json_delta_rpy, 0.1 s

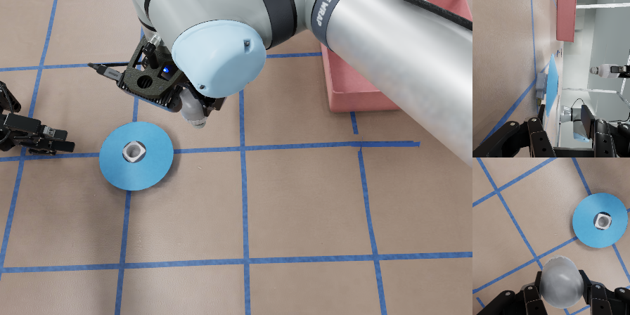R 533 72 222, 1 1 -100, 45 89 1, 50. L 551 355 70, -14 -98 -12, -1 -12 99, 50. Camera 179 -15 798, 40 3 -91, -2 -100 -4

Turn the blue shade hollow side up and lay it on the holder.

{"right": {"position": {"x": -0.3, "y": 0.2, "z": -0.2}, "grip": 0.10}, "left": {"grip": 0.58}}
